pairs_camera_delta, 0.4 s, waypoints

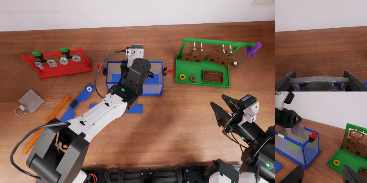R 261 32 569, -51 -71 49, 85 -49 18, 43. L -11 -135 716, 0 -71 71, 100 1 1, 54. Camera 797, 0 -35 -94

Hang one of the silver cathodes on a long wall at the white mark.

R: position x=+0 y=+0 z=+0 grip=+1 | L: position x=-1 y=+0 z=+7 rotation rx=+0.2 ry=+0.2 rz=+0.1 grip=-41
